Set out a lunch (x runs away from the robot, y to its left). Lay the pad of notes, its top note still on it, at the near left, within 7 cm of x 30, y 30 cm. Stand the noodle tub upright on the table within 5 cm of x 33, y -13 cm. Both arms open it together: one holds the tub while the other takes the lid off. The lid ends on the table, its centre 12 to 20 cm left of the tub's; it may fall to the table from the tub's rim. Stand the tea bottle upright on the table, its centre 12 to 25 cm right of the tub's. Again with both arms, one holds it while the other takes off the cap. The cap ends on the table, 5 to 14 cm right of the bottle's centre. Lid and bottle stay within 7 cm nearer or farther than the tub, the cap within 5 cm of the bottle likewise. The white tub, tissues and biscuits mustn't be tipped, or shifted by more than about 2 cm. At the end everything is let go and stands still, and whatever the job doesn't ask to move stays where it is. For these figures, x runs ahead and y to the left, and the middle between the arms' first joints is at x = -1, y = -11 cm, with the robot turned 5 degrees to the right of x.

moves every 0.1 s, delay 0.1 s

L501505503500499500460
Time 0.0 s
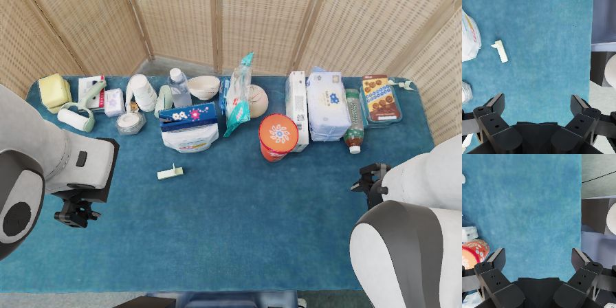C568 R569632274498600501494500400085e563549155 L444632282501600500495500400085e439548163

L503510506500498500460
L506522513500496500460
L509535519500495500470
L509533515499495500479
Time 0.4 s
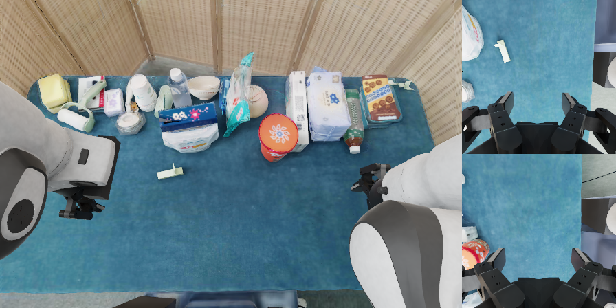C568 R569632274498600501494500400085e563549155 L445633284501600501497501400058e439548165

L511538516498495500489
L513540518499494500500
L512534515499494499500
L513538516499493499500
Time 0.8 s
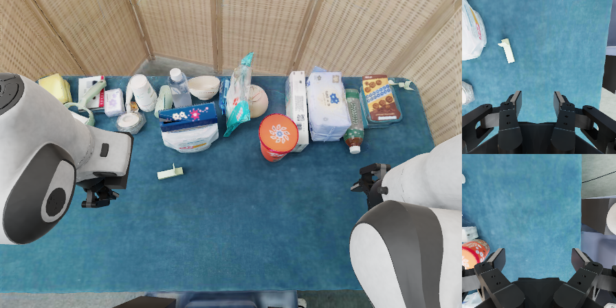C568 R569632274498600501494500400085e563549155 L446643289500600501500501400042e440544174

L513541518499493499500
L512536516499494499500
L512539517499493500500
L513541519499493500500
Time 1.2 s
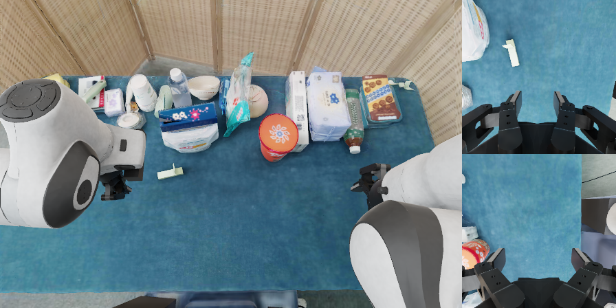C568 R569632274498600501494500400085e563549155 L449652294500600501505501400042e441541185

L511534517499494499500
L511537519499493499500
L512538522499493499500
L511532520499493499500
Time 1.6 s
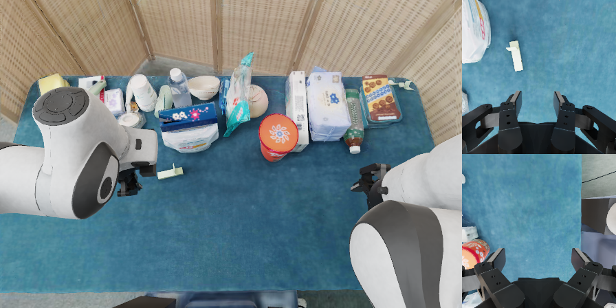C568 R569632274498600501494500400085e563549155 L451662299500600501511501401042e441540196

L512536522499493500500
L511537523499493500500
L510534522499494500500
L508532520499495500500
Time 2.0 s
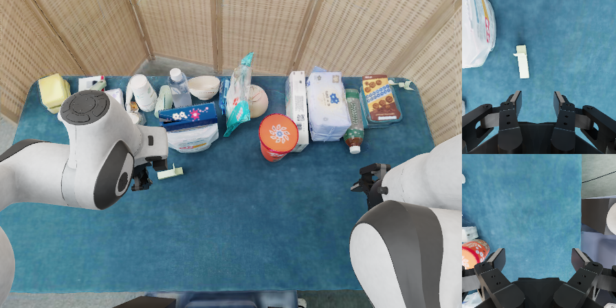C568 R569632274498600501494500400085e563549155 L454671304501600501516501401042e442541208

L506528518499495501500
L505524516499496501500
L504521514499497501500
L504518513
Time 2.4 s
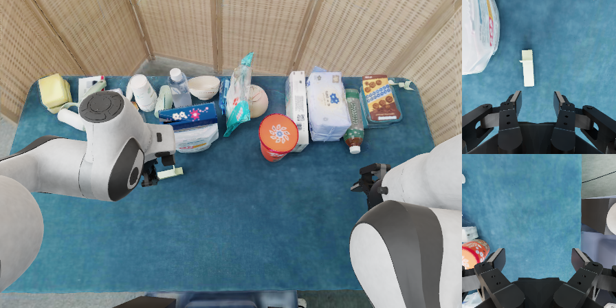C568 R569632274498600501494500400085e563549155 L456678308501600500520500402042e443542218

L503515511500498501500
L502513509
L502512508500497501500
L502512508
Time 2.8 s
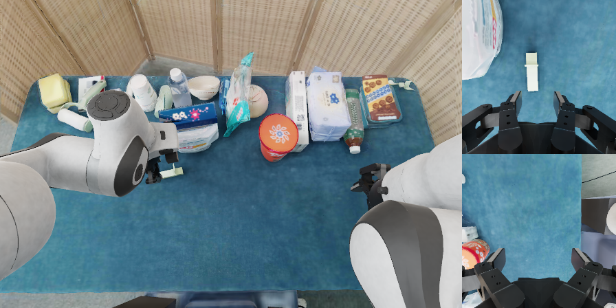C568 R569632274498600501494500400085e563549155 L457682311501600500522500402042e443543223

L503512508
L502510506
L502508505
L501506504
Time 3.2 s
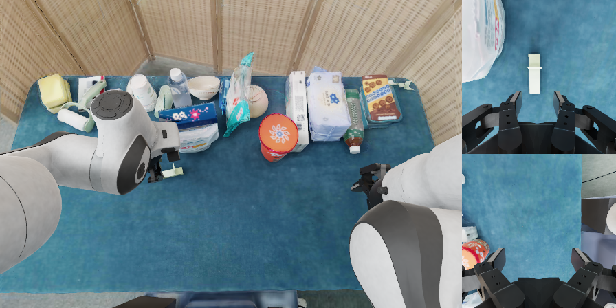C568 R569632274498600501494500400085e563549155 L457684312501600500523499403042e443544225

L501505503
L501505503
L501505502
L501505502
L501504502
L501504502
L501504502
L501504502
L501504502
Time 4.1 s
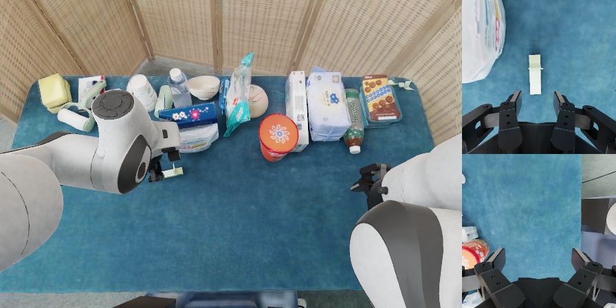C568 R569632274498600501494500400085e563549155 L457684312501600500523499403042e443545226

L501504502
L500503502
L499502502
hold
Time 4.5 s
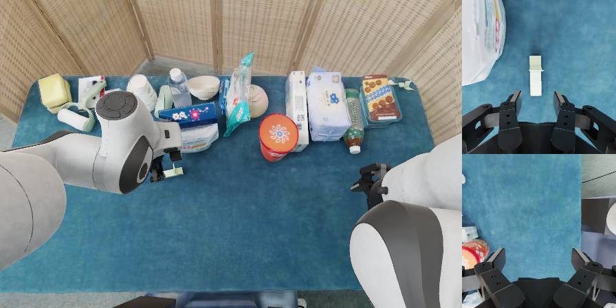C568 R569632274498600501494500400085e563549155 L458685312500600500524500403042e443545227

hold
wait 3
L500504499
L500509499
L500521500500499500500
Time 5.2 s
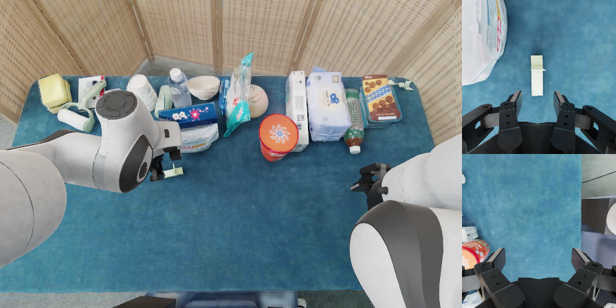C568 R569632274498600501494500400085e563549155 L457685313500600500524500403042e443545228

L500529500
L500528500
L499527500
L499523501
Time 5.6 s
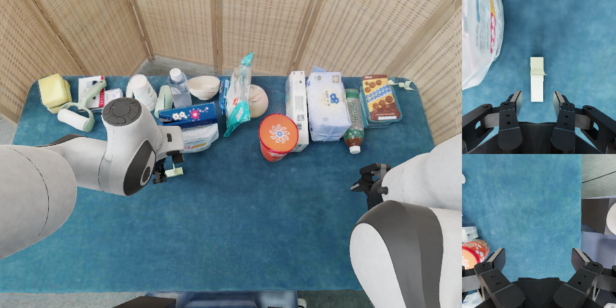C568 R569632274498600501494500400085e563549155 L458692313500600500524500403042e443547233

L498520502
L498516502
L497513502
L497512502
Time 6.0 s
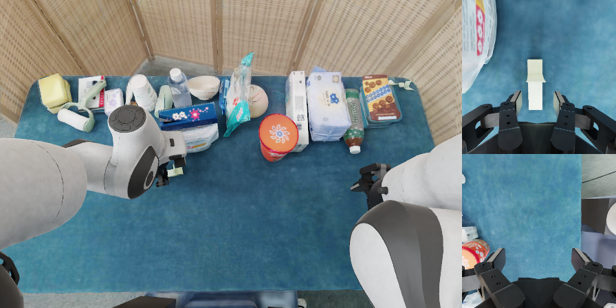C568 R569632274498600501494500400085e563549155 L458698313501600500524499403042e444550238

L496511503
L496511502
L496508502
L496507502
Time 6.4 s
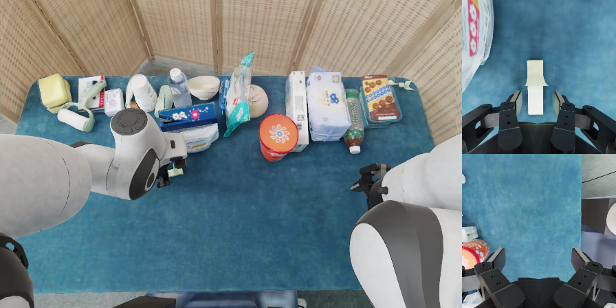C568 R569632274498600501494500400085e563549155 L458701313501600500524499403042e444551240

L497506502
L497504502
L497503502
L497502502500499501460
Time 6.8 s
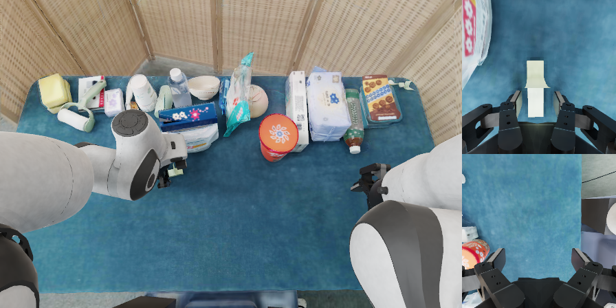C568 R569632274498600501494500400085e563549155 L458702313501600500524499403042e444552241

L497501501500499501460
L497501501500499501460
L497501501500500501470
L497501501500500501479
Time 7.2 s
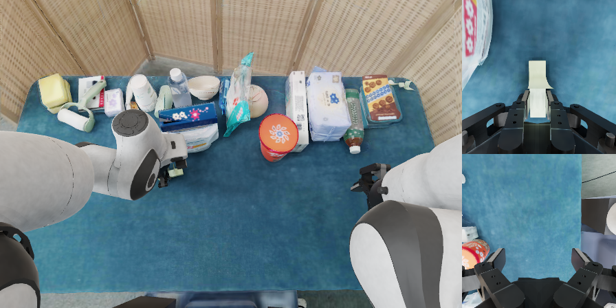C568 R569632274498600501494500400085e563549155 L458702313501600500525499403019e444552242

L497501501500500501482
L497501501500500501482
L497501501500500501482
L497501501
L497501500
hold
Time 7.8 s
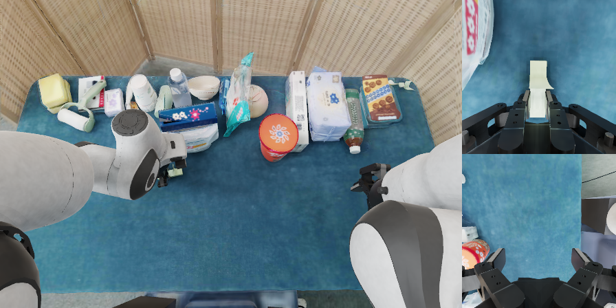C568 R569632274498600501494500400085e563549155 L458702313500600500525500403018e444552242

hold
hold
hold
hold
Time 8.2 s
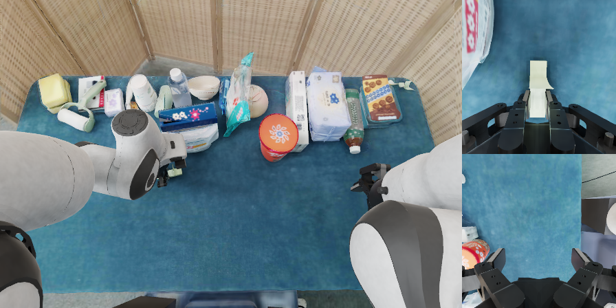C568 R569632274498600501494500400085e563549155 L458703313500600500525500403018e444552242

hold
L498494498
L496487497
L488478491500502500490
L480470485500503500490
L468472476500505500490
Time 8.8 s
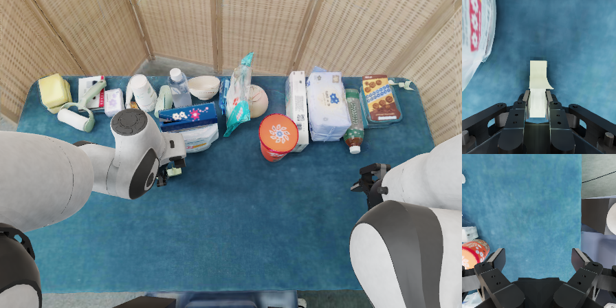C568 R569632274498600501494500400085e563549155 L457701314500600500525500403018e444551241

L460477467500505500490
L467483468499504499490
L467488466499504499490
L467490466500505499490
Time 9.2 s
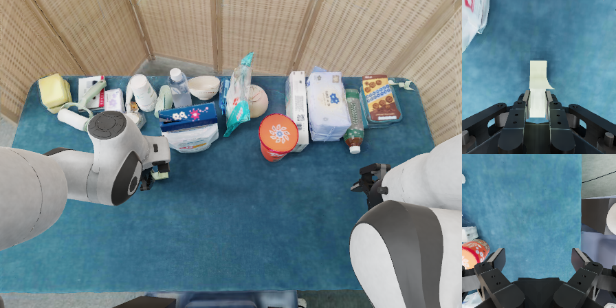C568 R569632274498600501494500400085e563549155 L447697309499600500521500402018e441548234

L475491471500504498490
L471492470501504498490
L468492469501504498490
L474492474501504498490
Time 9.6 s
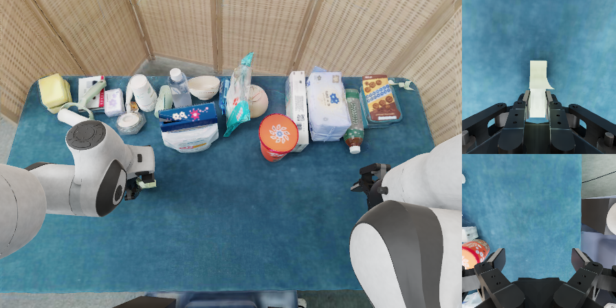C568 R569632274498600501494500400085e563549155 L438697302499600499518499402018e439546230

L471492472502504498490
L468491471502504499490
L475492474502504499490
L471492472502504499490
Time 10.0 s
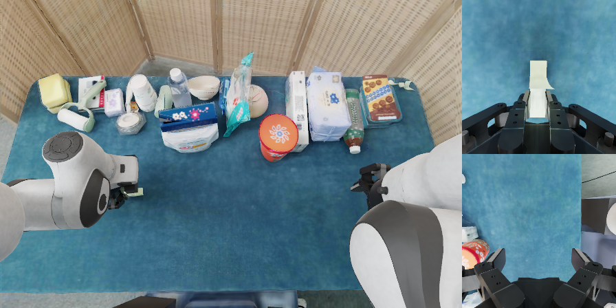C568 R569632274498600501494500400085e563549155 L429697296499600498514499401018e437545227

L469492470502505499490
L475492474502504499490
L472493472502504499490
L469493470502504499490
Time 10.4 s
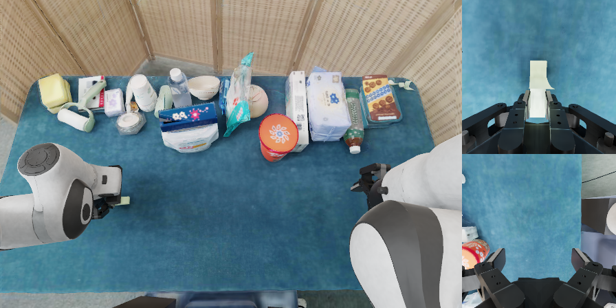C568 R569632274498600501494500400085e563549155 L421697289499600498511499401018e435544223

L476493475502504499490
L472493473502504499490
L472493473502505499490
L476493476502504499490
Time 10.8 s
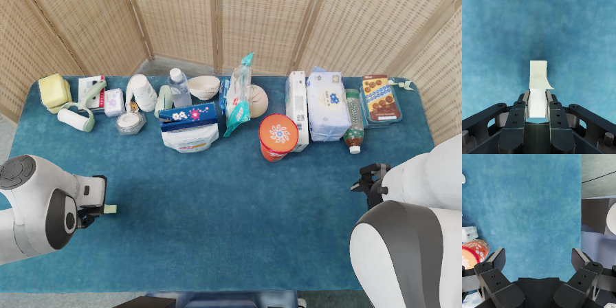C568 R569632274498600501494500400085e563549155 L412697283499600498509498400018e433543221

L478497477502504499490
L482499479502504499490
L485501480502504499490
L490500484501503499490
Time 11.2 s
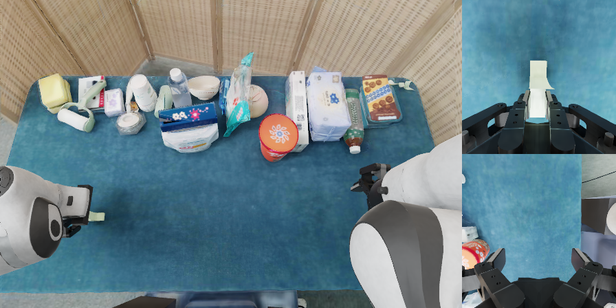C568 R569632274498600501494500400085e563549155 L405697278499600499506499400018e431543219

L493503487
L496506491
L497508492
L498510492
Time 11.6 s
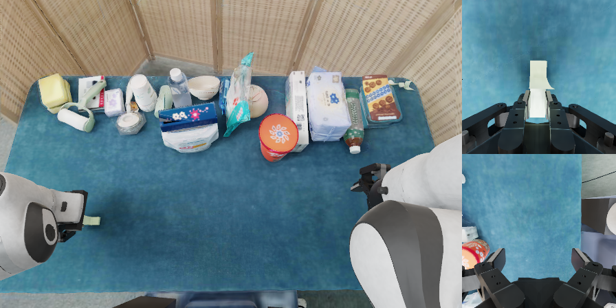C568 R569632274498600501494500400085e563549155 L402698276499600499504499400018e430543219

L498510492
L498510493
L498509493
L499507494501501499520
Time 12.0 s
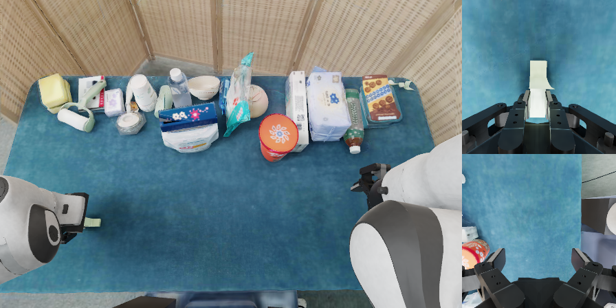C568 R569632274498600501494500400085e563549155 L402701275499600499504499400018e430544222

L499504495501501499520
L500502496501501499520
L500500497501501499512
L500499497
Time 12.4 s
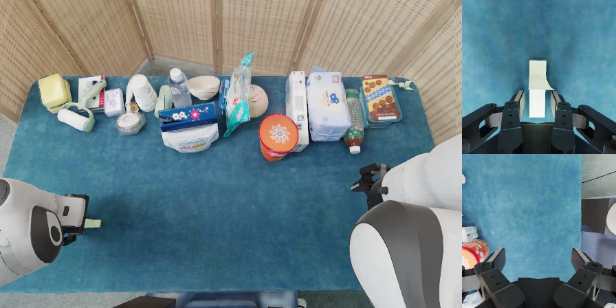C568 R569632274498600501494500400085e563549155 L401703274499600499504499400037e429545224

L501499497
L501499497
L501499497
L501499497
L501499497
L501499497
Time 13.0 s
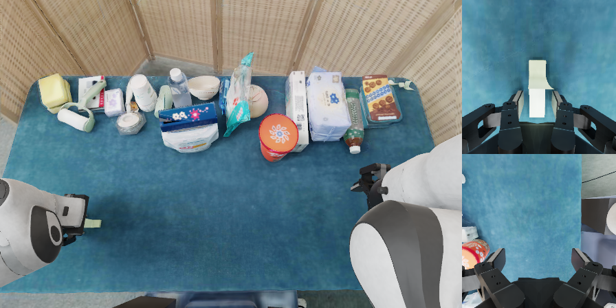C568 R569632274498600501494500400085e563549155 L401703274500600499503499400038e429545224

L501499497
L502499498
L502499499
L502499499
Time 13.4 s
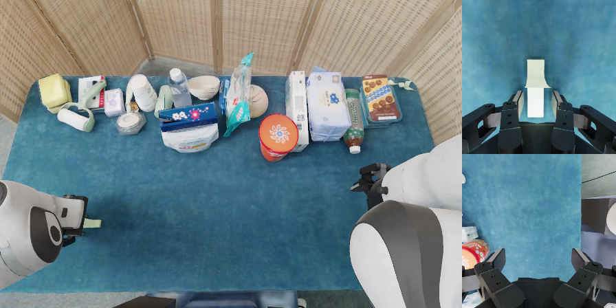C568 R569632274498600501494500400085e563549155 L401703274500600499503499400038e429545224

L501498499
L501498499
hold
L501498499
L501498499
L501498499
L501498499
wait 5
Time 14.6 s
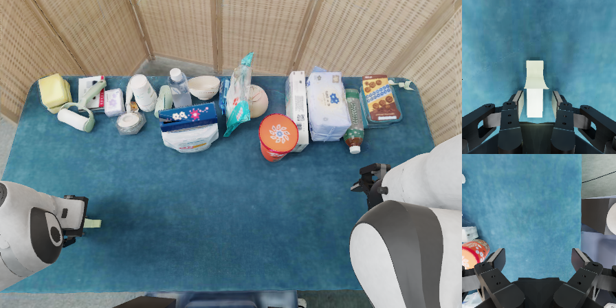C568 R569632274498600501494500400085e563549155 L401703274500600500503500400038e429544223

hold
hold
L500493500
L500485500
L501470500
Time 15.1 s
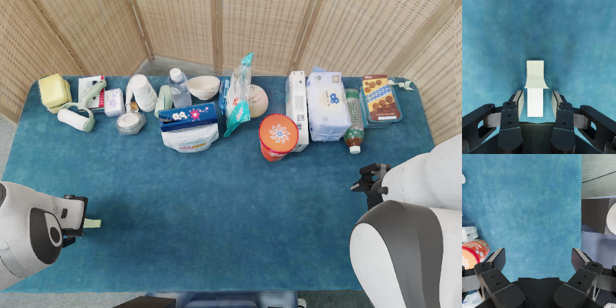C568 R569632274498600501494500400085e563549155 L401702274500600500503500400038e430544222

L502458499
L503453499
L509450500500498501483
L515451501500498501483
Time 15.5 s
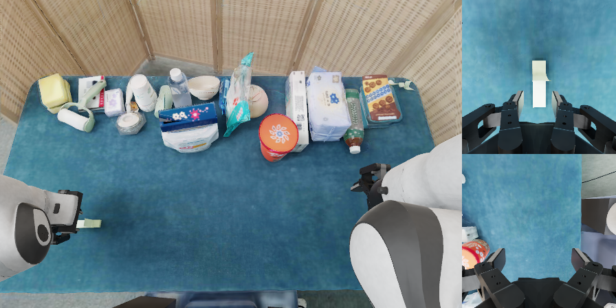C568 R569632274498600501494500400085e563549155 L402692275501600500502500400036e433541211

L521454501500498501486
L527458504499498501495
L532461506
L536463508
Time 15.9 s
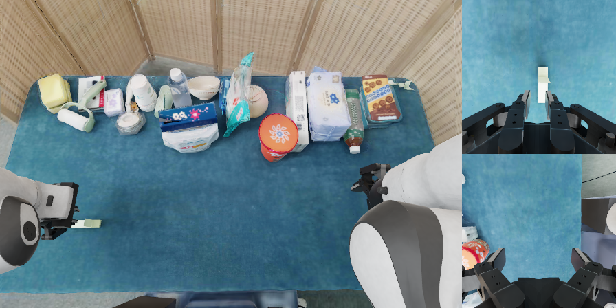C568 R569632274498600501494500400085e563549155 L407679277501600501502501400021e439540195

L528472507
L528471508
L529470510
L533466513
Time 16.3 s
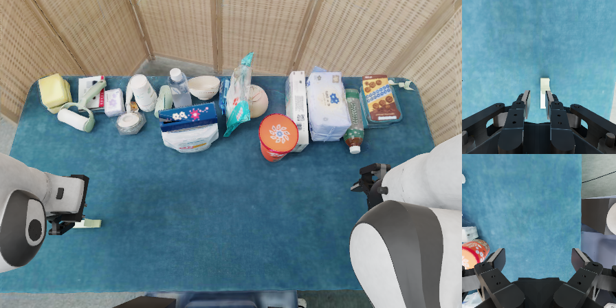C568 R569632274498600501494500400085e563549155 L416671279500600501502501400021e443541185

L527472512
L531475514
L535477514
L535481514
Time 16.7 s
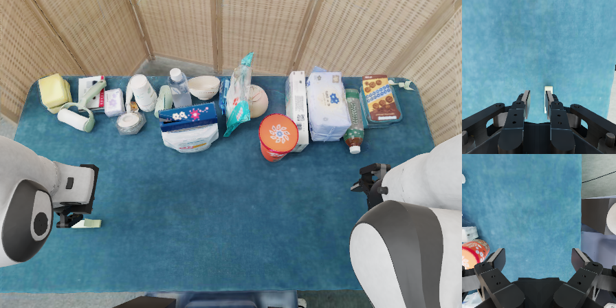C568 R569632274498600501494500400085e563549155 L424663282500600502502502400021e444543180

L540485516
L543490517
L536494515498498499500
L539497516497498499500
